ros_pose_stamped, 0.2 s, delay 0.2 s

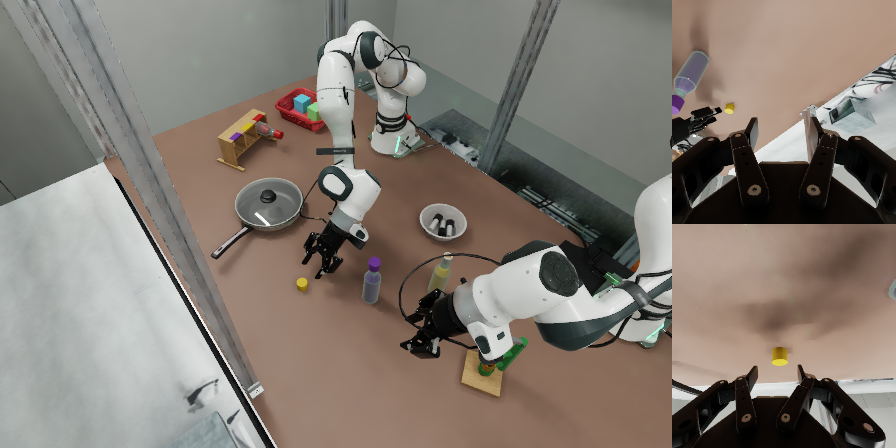R 660 -159 61, 69 2 -72, -1 100 3, 68. L 676 244 319, 30 -41 -86, 81 59 1, 59. Camera 1019 443 1100, -39 -52 -76, -80 61 0
right_pose: {position: {x: 0.6596, y: -0.1589, z: 0.0615}, orientation: {x: 0.002, y: 0.928, z: 0.014, w: 0.373}}
right_gripper: {position: 0.0685}
left_pose: {position: {x: 0.6764, y: 0.2444, z: 0.3192}, orientation: {x: 0.438, y: 0.859, z: -0.117, w: 0.237}}
left_gripper: {position: 0.0586}

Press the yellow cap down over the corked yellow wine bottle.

right_pose: {position: {x: 0.6733, y: -0.1582, z: 0.0655}, orientation: {x: -0.004, y: 0.924, z: 0.002, w: 0.383}}
right_gripper: {position: 0.0683}
left_pose: {position: {x: 0.6765, y: 0.2442, z: 0.3193}, orientation: {x: 0.438, y: 0.859, z: -0.117, w: 0.237}}
left_gripper: {position: 0.0576}
